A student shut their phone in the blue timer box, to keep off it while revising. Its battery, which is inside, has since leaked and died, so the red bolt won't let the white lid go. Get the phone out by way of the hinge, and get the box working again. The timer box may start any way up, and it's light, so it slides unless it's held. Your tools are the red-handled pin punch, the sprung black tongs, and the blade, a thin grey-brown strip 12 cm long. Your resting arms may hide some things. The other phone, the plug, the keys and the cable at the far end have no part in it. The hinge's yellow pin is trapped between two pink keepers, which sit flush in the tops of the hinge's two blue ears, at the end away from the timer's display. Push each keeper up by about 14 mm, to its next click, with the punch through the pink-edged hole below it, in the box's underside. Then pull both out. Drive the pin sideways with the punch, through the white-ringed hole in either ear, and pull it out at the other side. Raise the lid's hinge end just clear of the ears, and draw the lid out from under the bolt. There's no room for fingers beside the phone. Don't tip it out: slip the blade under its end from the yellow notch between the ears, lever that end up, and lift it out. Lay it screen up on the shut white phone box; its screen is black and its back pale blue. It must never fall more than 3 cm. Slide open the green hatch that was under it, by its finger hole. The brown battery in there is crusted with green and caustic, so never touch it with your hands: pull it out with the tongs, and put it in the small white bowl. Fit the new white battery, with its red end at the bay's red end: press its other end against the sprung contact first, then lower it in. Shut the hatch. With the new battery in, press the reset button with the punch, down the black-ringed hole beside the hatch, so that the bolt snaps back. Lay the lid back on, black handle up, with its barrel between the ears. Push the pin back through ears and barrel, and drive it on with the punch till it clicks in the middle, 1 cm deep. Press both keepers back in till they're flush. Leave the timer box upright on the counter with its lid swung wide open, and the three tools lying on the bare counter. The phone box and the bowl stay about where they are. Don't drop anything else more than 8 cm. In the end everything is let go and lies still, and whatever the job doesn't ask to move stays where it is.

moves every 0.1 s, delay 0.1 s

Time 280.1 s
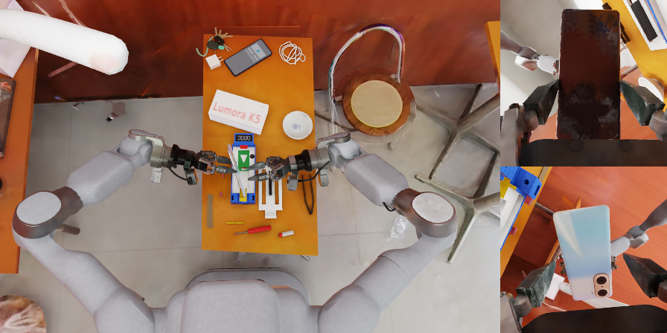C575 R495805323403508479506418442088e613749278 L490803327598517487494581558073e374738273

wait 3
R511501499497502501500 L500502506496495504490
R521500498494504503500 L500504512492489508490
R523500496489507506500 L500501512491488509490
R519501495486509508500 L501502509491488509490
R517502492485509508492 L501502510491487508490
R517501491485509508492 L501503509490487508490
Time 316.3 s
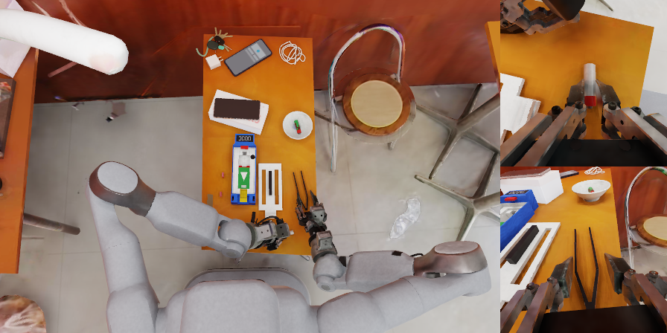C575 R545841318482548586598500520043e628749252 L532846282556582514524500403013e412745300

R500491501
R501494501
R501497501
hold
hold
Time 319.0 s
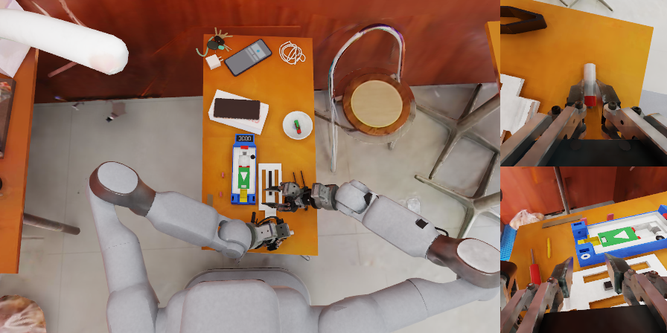C575 R508829310419558508510501600043e629738252 L532846282556582514524500403013e412746300

R494502502501494499500
R493501502500495499500
R493502502500495499500
R493501502501495499500
R497501502
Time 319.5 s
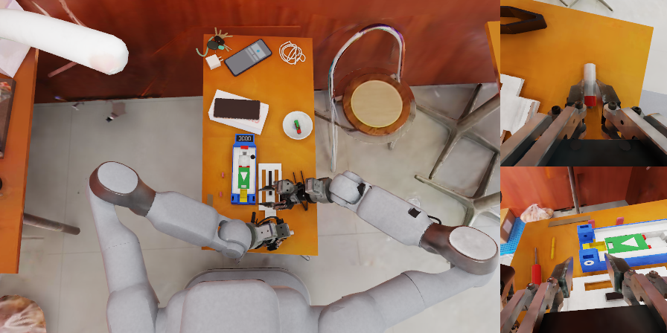C575 R505830310419559500501500600043e627738258 L532846282556582514524500403013e412746300

R499500502
R501501502
hold
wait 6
R497506499
R494510498
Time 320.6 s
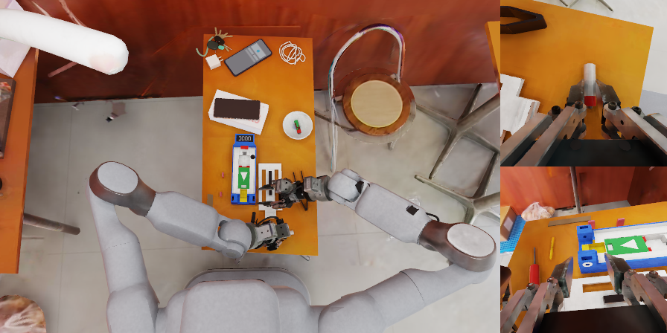C575 R504830311420559500499499600043e626738260 L532846282556582514524500403013e412746300

R495511497499501500500
R496510497
R497509498
R496509498
R497509499
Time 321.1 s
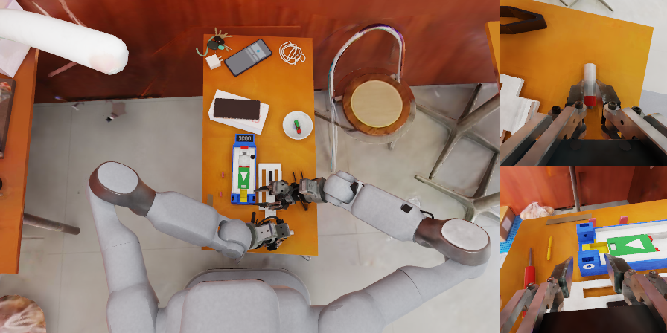C575 R502834310419559500500499600043e624740263 L532846282556582514524500403013e412746300

R497508499
R499506499
R499504499
R499504499
R500503499500500500460
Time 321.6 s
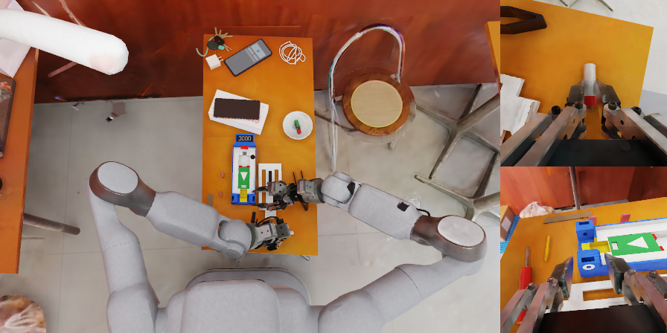C575 R500836310419559500500500600043e623741265 L532846282556582514524500403013e412746300

R501503499500500500460
R501502499500500500468
R501502499499501500472
R501502499499501500472
R501502499500500500472
R501502499
R501502499
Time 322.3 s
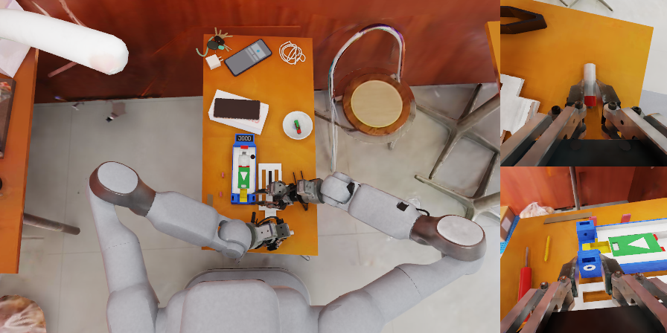C575 R500836310419559500499499600028e623741265 L532846282556582514524500403013e411744299

R501502499
R501502499
R501502499
R501502499
R501502499
R501502499
R501502499 L492487500
R501502499 L484473501
R501502499 L476473502
R501502499 L471480501
R501502499 L468486501500499501490
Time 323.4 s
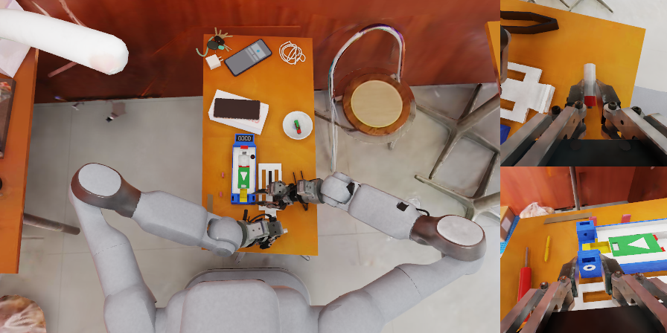C575 R500836310419559500499499600028e623741265 L522837283556581514524500403013e402738295

R501502499 L468488503499493502490
R501502499 L467489505497487502490e475483484
R501502499 L478493503498491501490e486485490
R501502499 L478494508498490502490
R501502499 L471494513496484503490
